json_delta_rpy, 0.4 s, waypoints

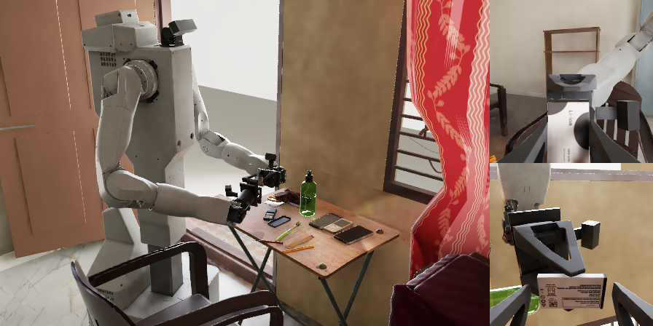R 475 -28 183, 10 96 26, -3 -26 97, 69. L 478 -8 187, -10 -96 26, -99 10 -1, 34. Camera 1027 -1642 889, -33 88 -34, 94 35 0

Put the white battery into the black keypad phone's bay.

{"right": {"position": {"x": -1.8, "y": -41.9, "z": -4.7}, "rotation": {"roll": -0.1, "pitch": 13.0, "yaw": 1.7}}, "left": {"position": {"x": 2.5, "y": 4.4, "z": -7.2}, "rotation": {"roll": 7.5, "pitch": 0.0, "yaw": 1.3}, "grip": 0.31}}
